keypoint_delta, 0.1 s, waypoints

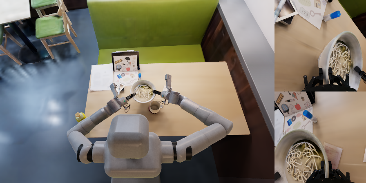R 134 1105 574, -40 72 57, 89 46 3, 8. L -42 1106 532, 44 67 60, 66 -69 29, 13. Camera 1238, 0 89 46, 100 0 0

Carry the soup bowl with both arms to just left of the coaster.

R474499475509502505494495504 L477502480489504502507486509
